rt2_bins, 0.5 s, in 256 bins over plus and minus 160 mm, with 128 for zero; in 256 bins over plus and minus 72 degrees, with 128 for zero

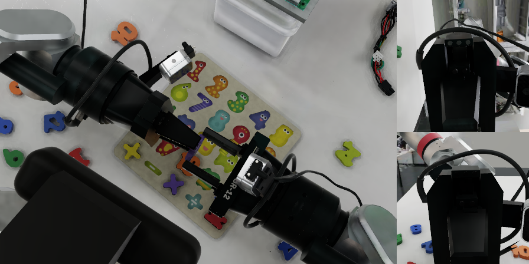R 232 2 143, -1 100 0, 100 1 1, 40. L 233 24 144, 1 -100 0, -4 0 100, 37. Camera 148 -45 826, 15 10 -98, 54 -84 0

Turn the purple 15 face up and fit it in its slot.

0 128 128 128 128 128 128 92 128 128 128 128 129 128 177
